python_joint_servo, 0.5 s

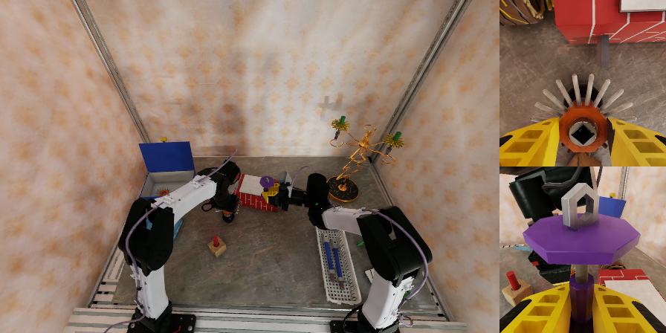R joints 21 107 55 46 -54 -6, 385 -10 196, 25 97 -8, 97 -25 0, 16. L joints -21 110 86 -52 -3 -11, 382 140 95, 25 -5 -97, -23 -97 -1, 39. Camera -86 24 823, 69 3 -72, 4 -100 -1
right.servo_j([0.370, 1.876, 0.956, 0.795, -0.944, -0.104])
right.gripper.move(0.016)
left.servo_j([-0.368, 1.925, 1.498, -0.902, -0.059, -0.194])
left.gripper.move(0.039)

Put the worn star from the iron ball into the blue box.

right.gripper.move(0.000)
left.servo_j([-0.230, 1.875, 1.631, -1.055, -0.041, -0.139])
left.gripper.move(0.029)
